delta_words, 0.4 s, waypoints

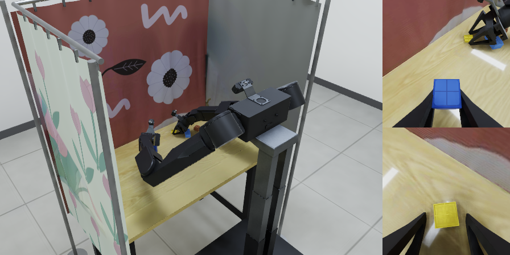R -97 1253 1798, -66 73 17, 24 0 97, 54. L -210 1164 1591, 8 56 82, 99 2 -11, 31. Camera 1269, 0 56 83, 100 0 0

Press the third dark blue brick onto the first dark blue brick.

R right 0 open 1 L right 6 up 17 near 7 tipaway 1 close 31
